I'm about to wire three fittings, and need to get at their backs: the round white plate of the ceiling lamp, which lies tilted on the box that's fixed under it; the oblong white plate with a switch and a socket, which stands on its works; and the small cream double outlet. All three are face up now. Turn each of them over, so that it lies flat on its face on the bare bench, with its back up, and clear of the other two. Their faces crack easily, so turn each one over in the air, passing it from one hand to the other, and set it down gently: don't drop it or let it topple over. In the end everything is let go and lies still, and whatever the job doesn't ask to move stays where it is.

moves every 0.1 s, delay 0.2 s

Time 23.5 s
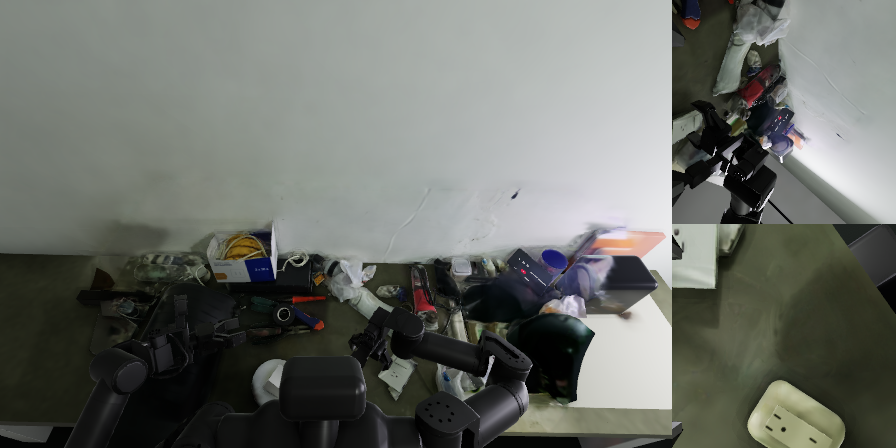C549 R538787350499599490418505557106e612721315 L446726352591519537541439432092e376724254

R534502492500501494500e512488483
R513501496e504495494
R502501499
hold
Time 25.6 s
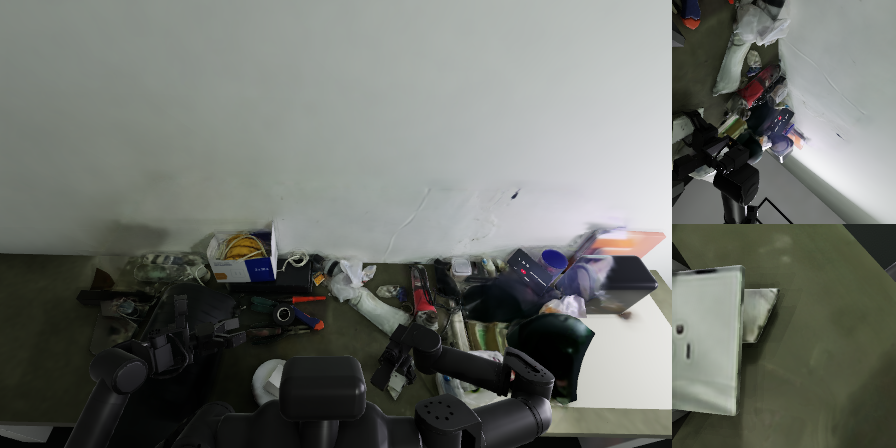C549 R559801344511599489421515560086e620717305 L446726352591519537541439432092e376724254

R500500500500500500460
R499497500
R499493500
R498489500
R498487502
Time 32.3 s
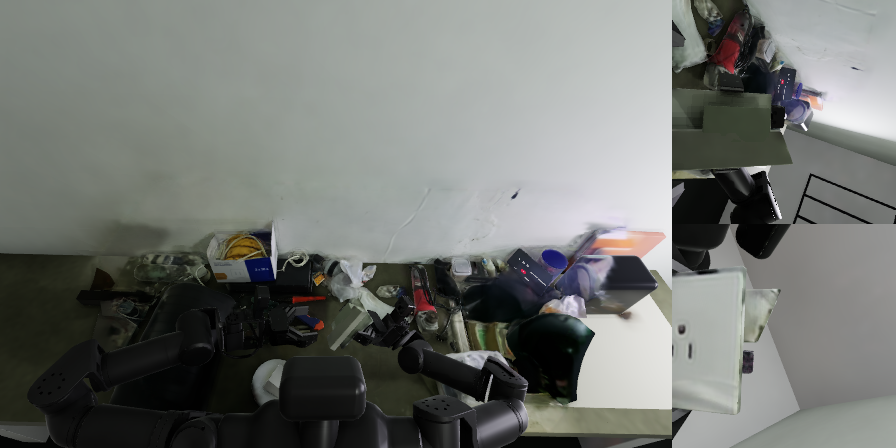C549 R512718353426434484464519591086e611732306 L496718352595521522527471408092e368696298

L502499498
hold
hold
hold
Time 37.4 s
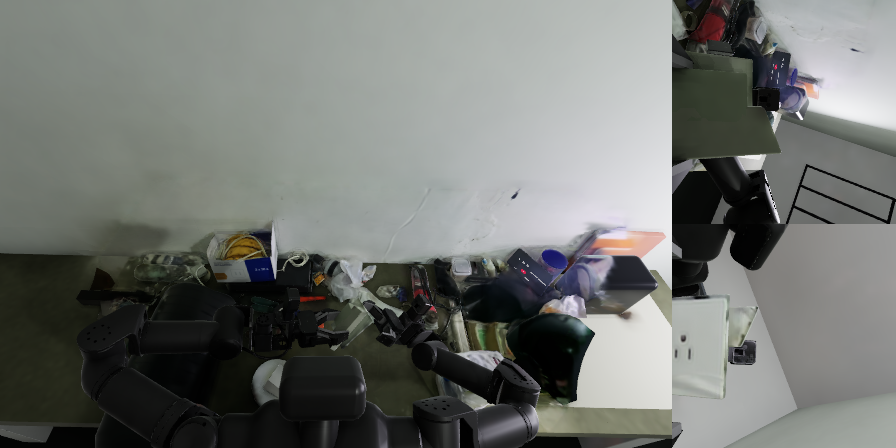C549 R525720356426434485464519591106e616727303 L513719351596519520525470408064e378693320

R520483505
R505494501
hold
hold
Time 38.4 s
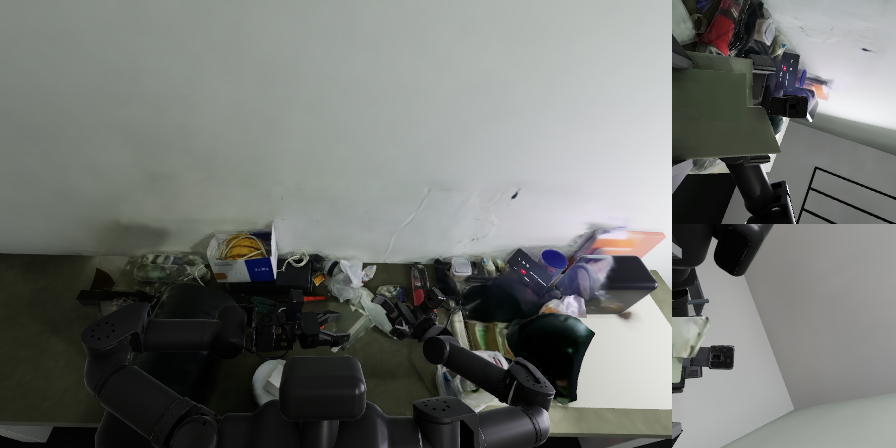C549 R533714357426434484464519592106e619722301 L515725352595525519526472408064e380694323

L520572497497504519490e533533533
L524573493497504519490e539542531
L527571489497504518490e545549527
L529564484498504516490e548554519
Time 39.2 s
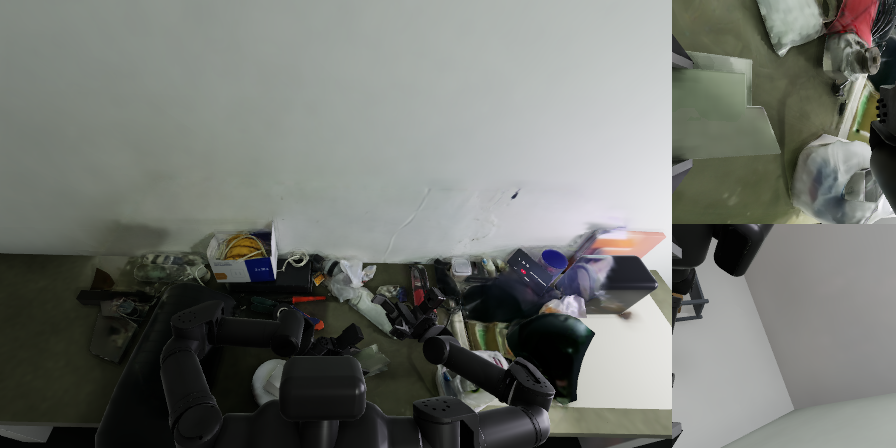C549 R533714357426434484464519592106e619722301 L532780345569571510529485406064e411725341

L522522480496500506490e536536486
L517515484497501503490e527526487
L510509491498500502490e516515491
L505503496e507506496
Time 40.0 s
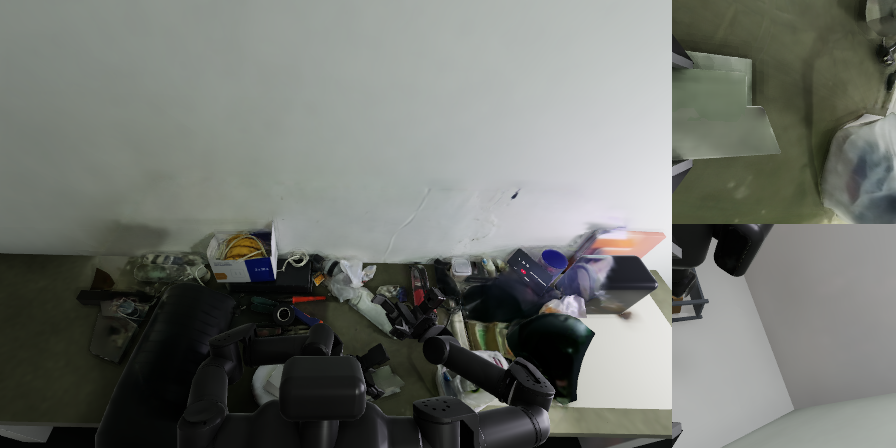C549 R533714357426434484464519592106e619722301 L542794335560580506529485406064e431745335

L500503498
L500505498
L500507498
L500507499
L500508499
L500508499
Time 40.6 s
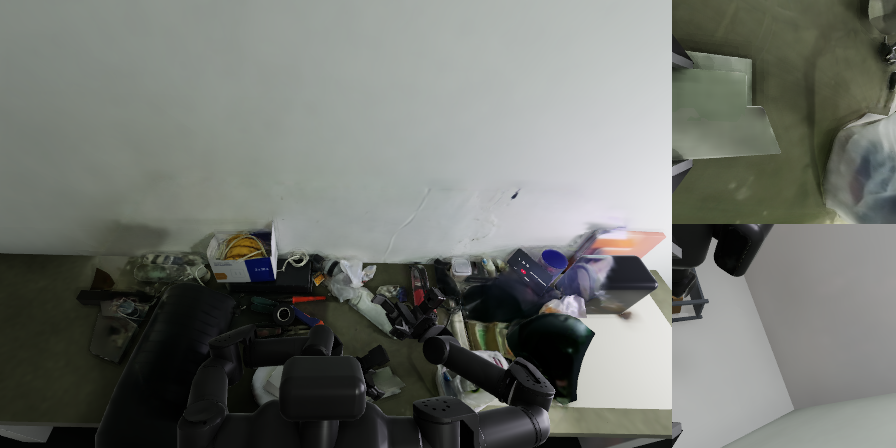C549 R533714357426434484464519592106e619722301 L543795335560580506529485406064e431745334

L499506499
L499505499
L499504500
L499505499
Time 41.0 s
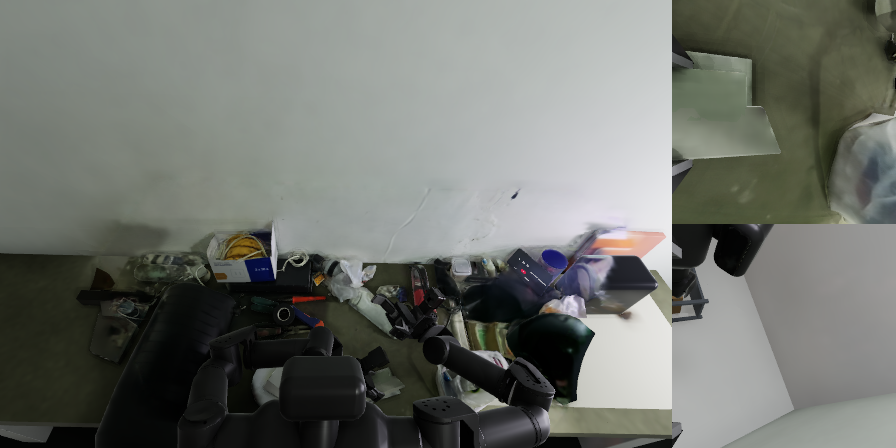C549 R533714357426434484464519592106e619722301 L543797335560580506529485406064e431746334

L500504500
L499505499
L500500500
hold
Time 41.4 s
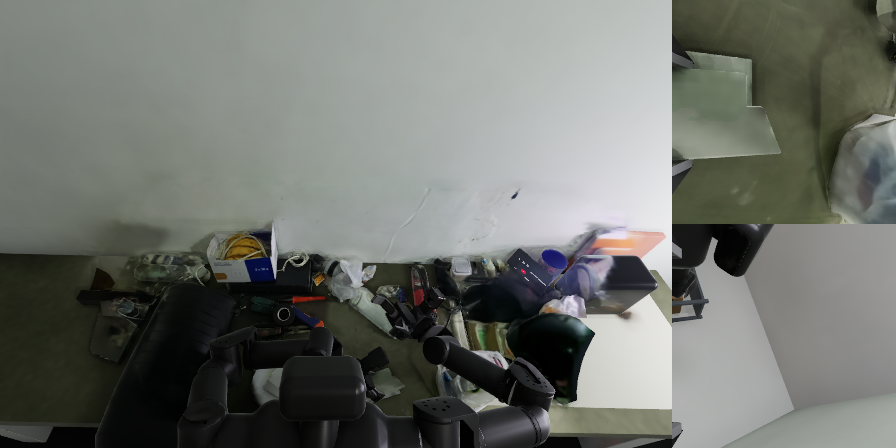C549 R533714357426434484464519592106e619722301 L543798335560580506529485406064e430746334

hold
hold
hold
L500501500500500500526
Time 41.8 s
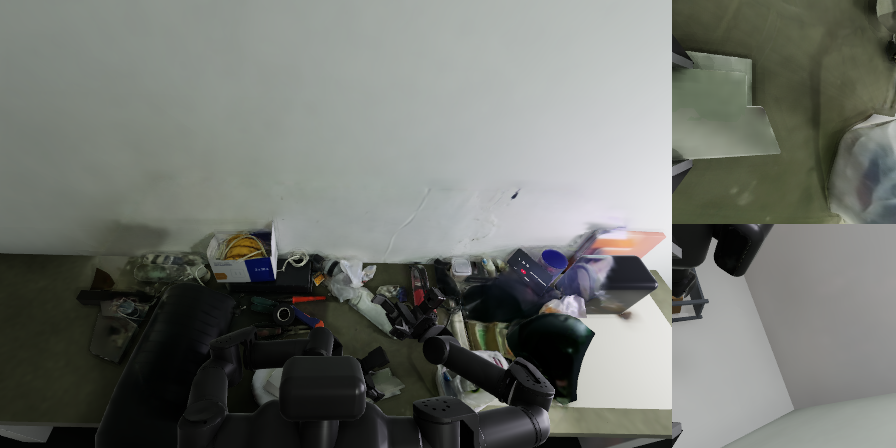C549 R533714357426434484464519592106e619722301 L543798335560580506530484406064e431746334

L500501500500500500526
L500501500500500500523
L500500500500500500507
hold
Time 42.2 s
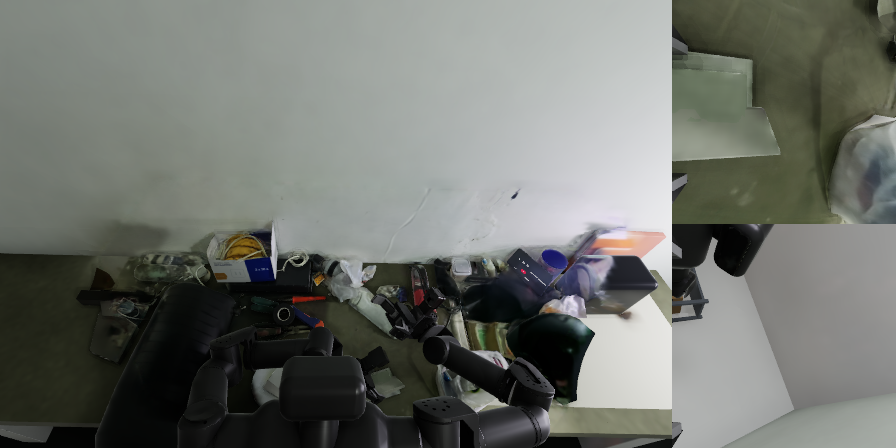C549 R533714357426434484464519592106e619722301 L543798335560580506530484406086e430746334

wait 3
L490484498
L479467497
L481455502501500499509
L488452503502500499509
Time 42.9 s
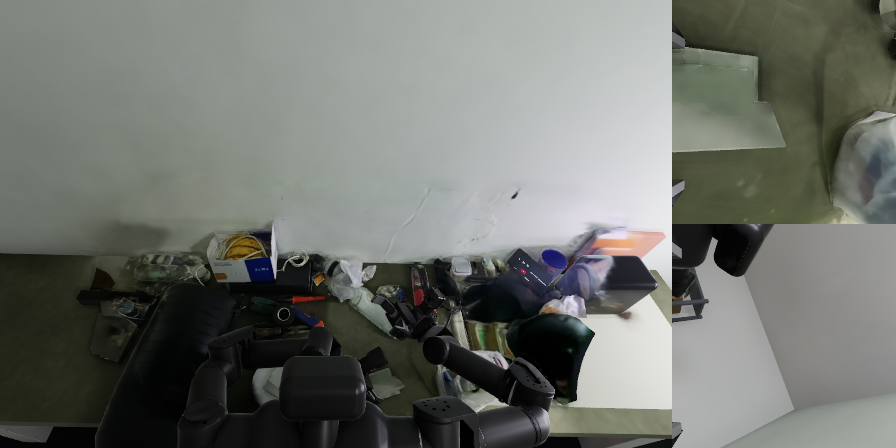C549 R533714357426434484464519592106e619722301 L540795333560580505529484406090e429745334

L492451503502500499514
L492451503501500499509
L495471504501500499506
L498491504
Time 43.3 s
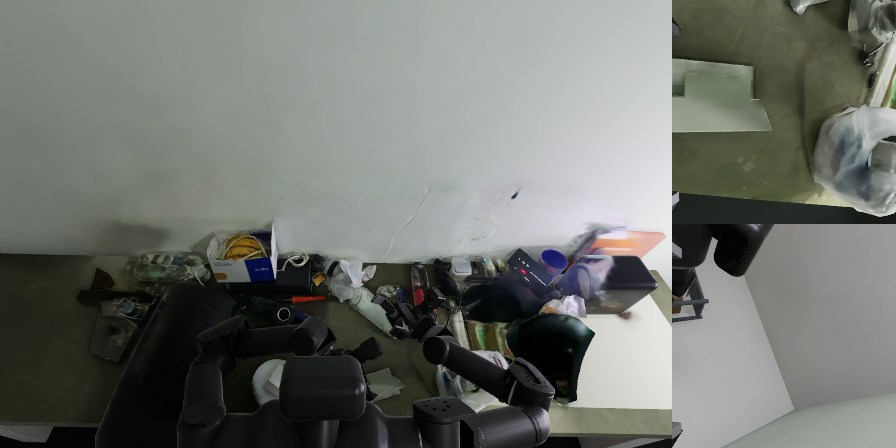C549 R533714357426434484464519592106e619722301 L535776333560580504529483406103e425740338

hold
hold
hold
L483517508501499508500e495495502
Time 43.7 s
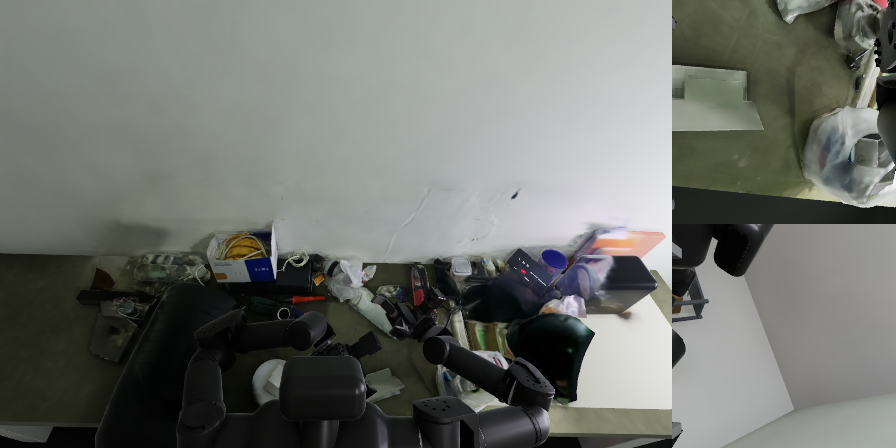C549 R533714357426434484464519592106e619722301 L534771334561579505529484406106e424736340

L444551524501497524500e486483506
L410570538500494535500e477474508
L418553534500494529500e480477506
L461521517501497513500e491488503
L491504504501500503500
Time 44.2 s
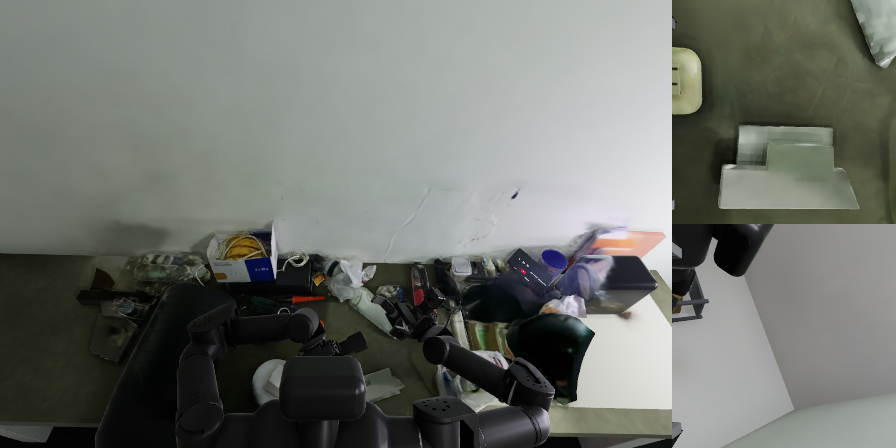C549 R533714357426434484464519592106e619722301 L510790344531595508537496407106e419731342

hold
hold
hold
L504509501499500502486
L509519502498499503486
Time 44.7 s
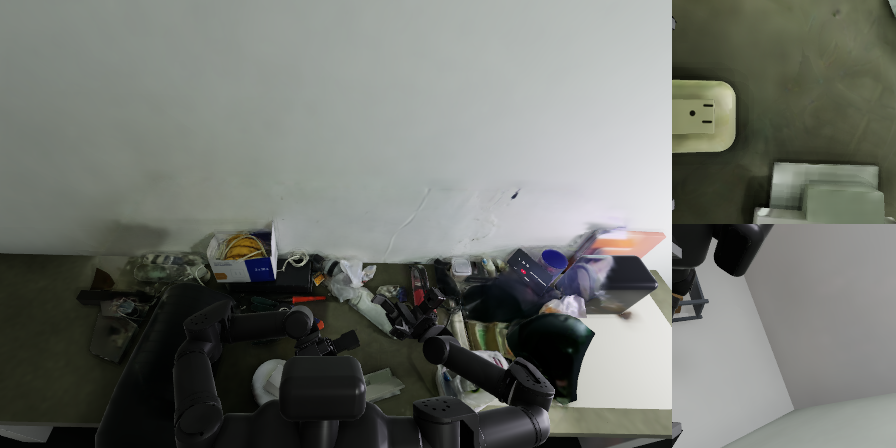C549 R533714357426434484464519592106e619722301 L504793347524597510538500407106e418728343

L509522501499499502489
L505522500
L504517499
L503512499e504500501
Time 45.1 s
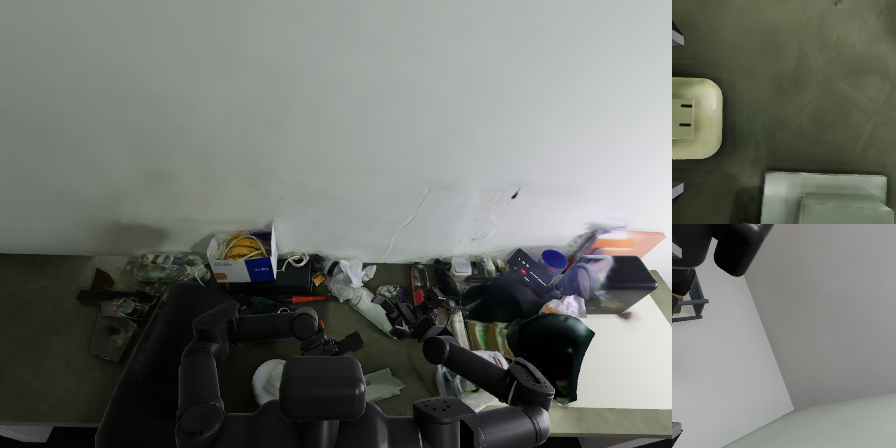C549 R533714357426434484464519592106e619722301 L506800348521597510538501408092e422730343

L503506499499500500460e502497502
L500502501500500500460
L501500500500500500460
L500500500500500500460
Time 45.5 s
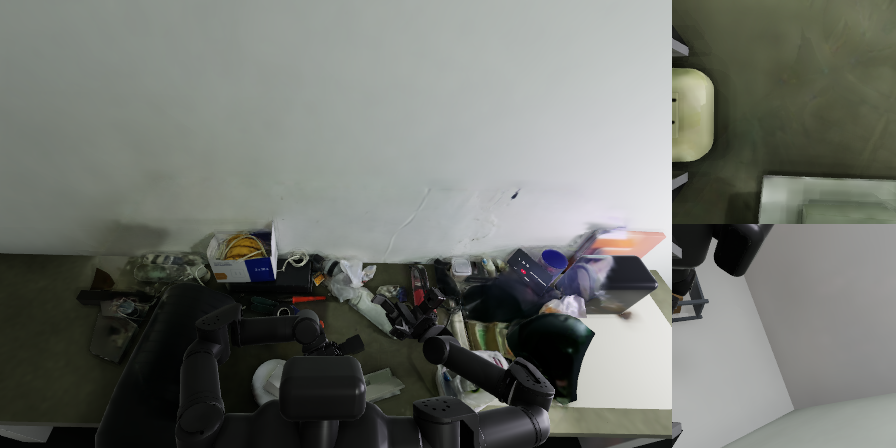C549 R533714357426434484464519592106e619722301 L507804348521597509538500408072e423731343

L500500500500500500460
L501500500500500500460
L501496501
L501491501
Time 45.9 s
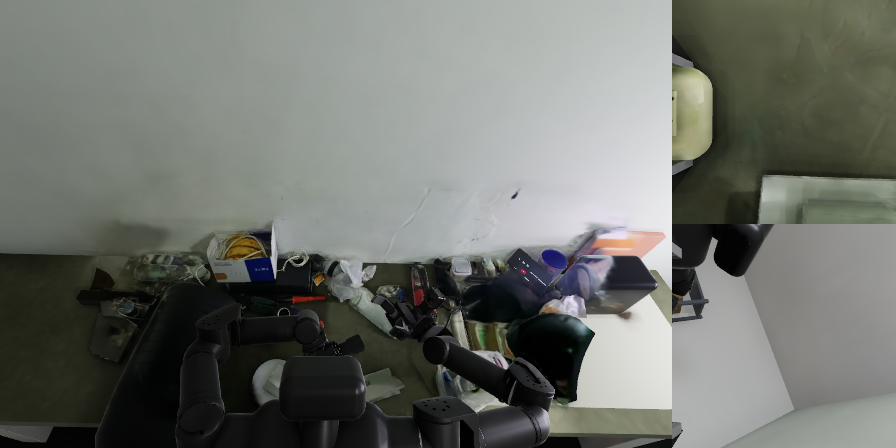C549 R533714357426434484464519592106e619722301 L507804348521597509538500408063e423731343

L501487503501500495490
L502485503502500490490
L500484504503499485490
L502483502503499482490
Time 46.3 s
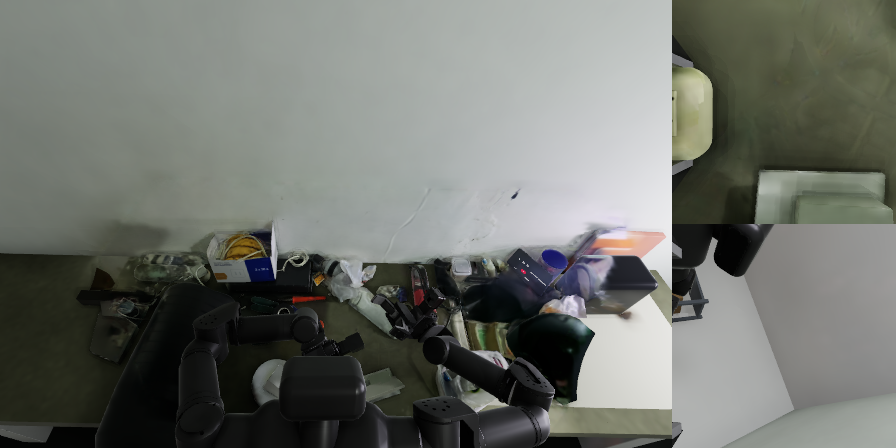C549 R533714357426434484464519592106e619722301 L508801349526596509538499408063e420731342

L501481503503499481490
L502480502503499481490
L500478504504499481490
L500478504503499481490
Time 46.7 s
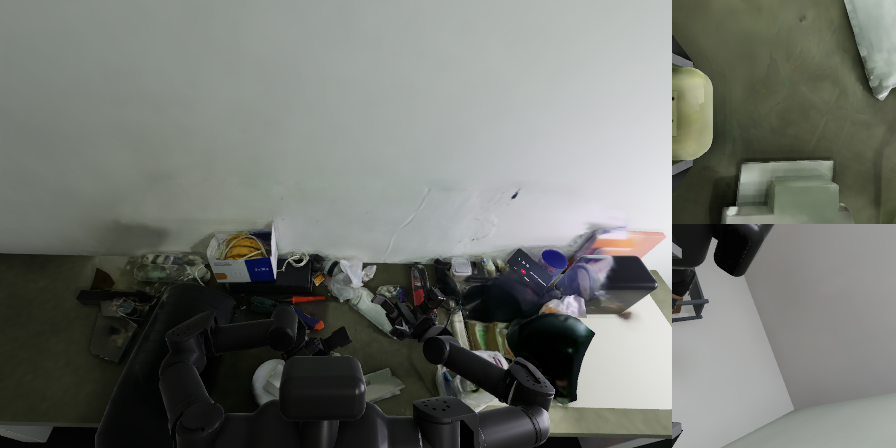C549 R533714357426434484464519592106e619722301 L509793351550586513538492408063e405732334

L500477505503499482490
L501476505503499482490
L501474505503499481490
L500474506503499482490
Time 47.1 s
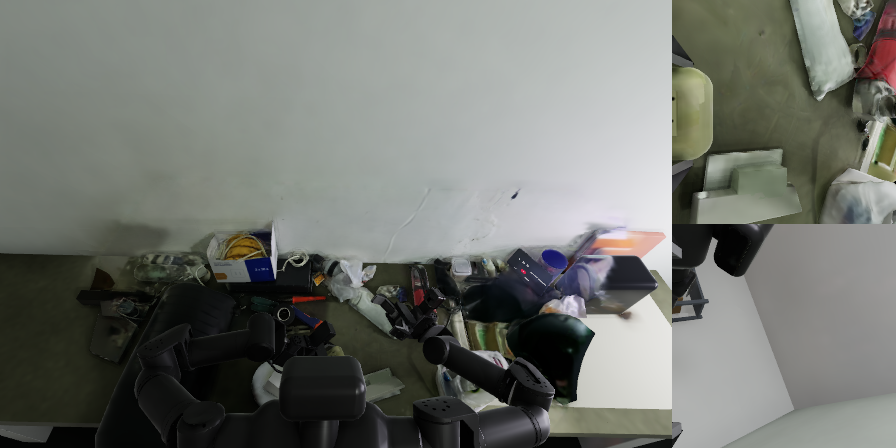C549 R533714357426434484464519592106e619722301 L510783353571568517535486408063e392731324

L500474507503499482490
L500472508503499481490
L499473509503499482490
L500472510503499482490
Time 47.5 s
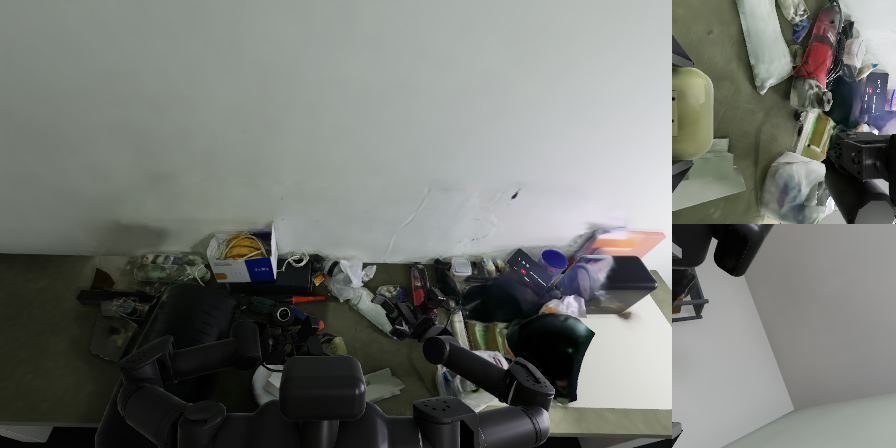C549 R533714357426434484464519592106e619722301 L512771356588544519531480407063e385730316

L500471511503499482490
L500471511503498482490
L500470512503498481490
L501469511503499481490
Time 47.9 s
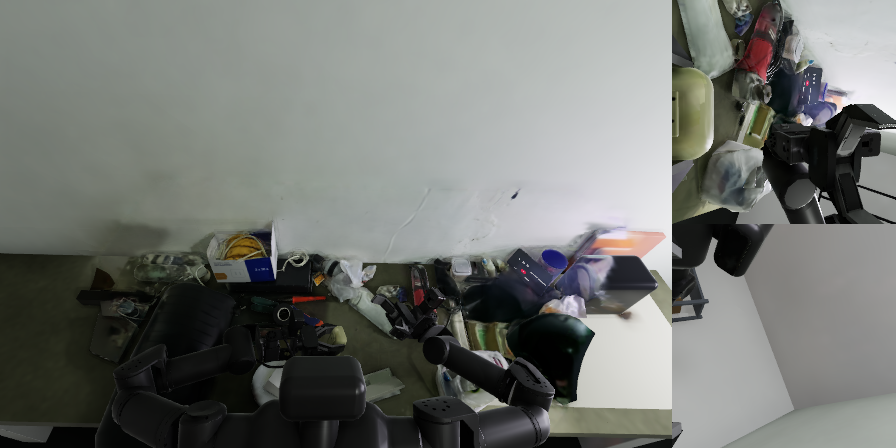C549 R533714357426434484464519592106e619722301 L512758360596518522525476406063e383732311

L501469511503499482490
L502468511504499481490
L502468511504499481490
L501468512503499481490
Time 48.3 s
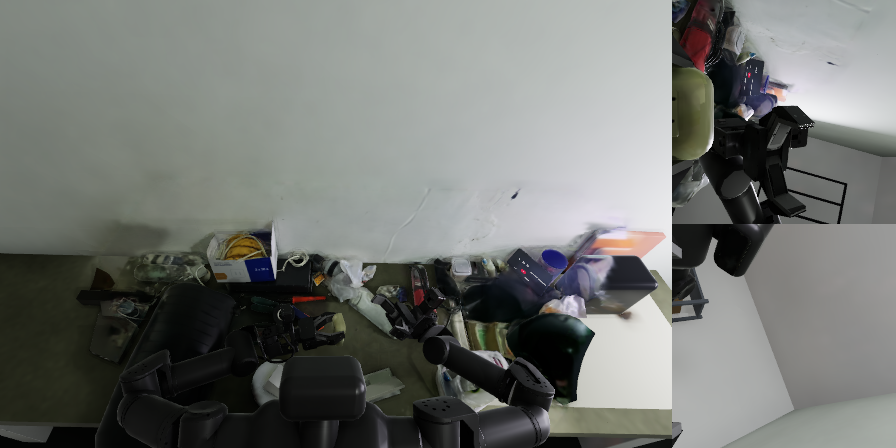C549 R533714357426434484464519592106e619722301 L513744364597490523520474406063e386737310

L501468512503499481490
L501469511503499481490
L501470511503500482490
L501471511503500483490
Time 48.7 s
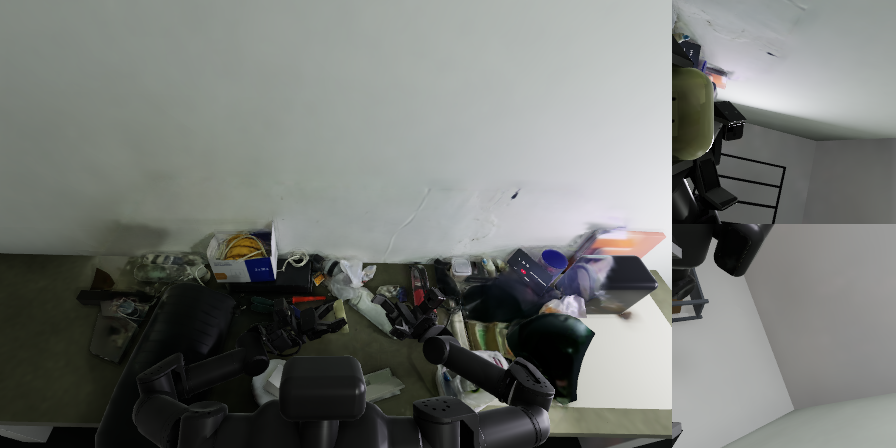C549 R533714357426434484464519592106e619722301 L513730369590462523513473405063e393744311

L501474510502499487490
L501477509501499492490
L500486505501499496490
L499494502
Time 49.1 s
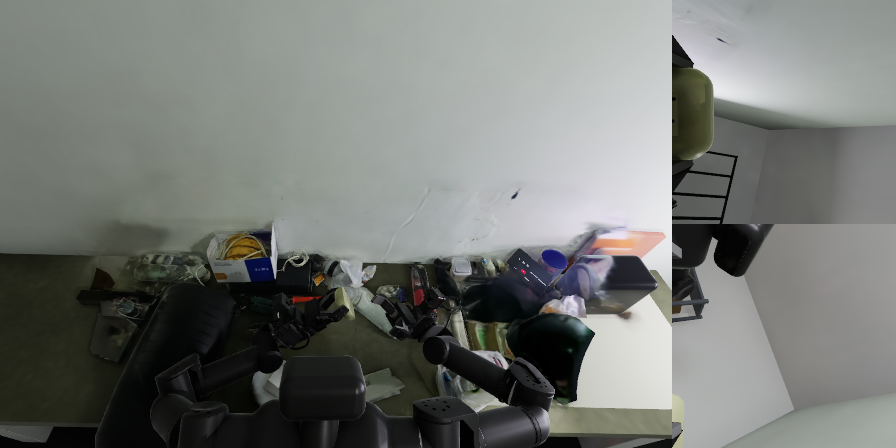C549 R533714357426434484464519592106e619722301 L514719373580444522507473404063e402749314

hold
hold
R495502502501500495500e501497501
R484509508502501482500e503489503
R476520519504504468500e506480505
